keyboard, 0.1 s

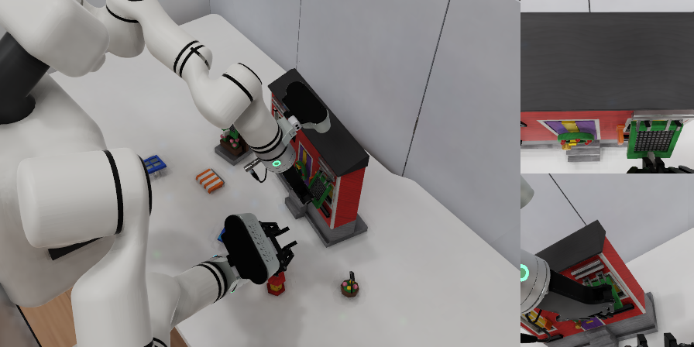R 43 828 618, 56 46 69, 48 50 -72, 22. L 84 856 732, 36 91 18, 44 0 -90, 6. Camera 989, 0 73 68, 100 0 0

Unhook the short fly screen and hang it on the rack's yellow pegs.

R> x1 L> r1 x4
